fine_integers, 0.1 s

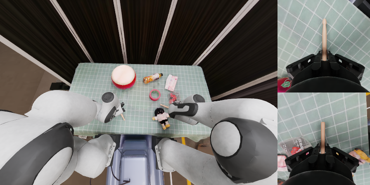R 302 -348 37, 0 0 -100, -95 31 0, 15. L 285 169 36, 0 1 -100, -56 83 0, 15. Camera 125 -9 863, 37 1 -93, 6 -100 1
30219,-34818,3709,-18387,25439,-64,1514,28473,16931,3568,-9175,30000,85,1481

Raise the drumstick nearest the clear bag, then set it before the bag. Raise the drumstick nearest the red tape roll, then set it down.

30310,-35036,2939,-18376,25439,-91,2,28578,16829,2981,-9153,29993,67,10
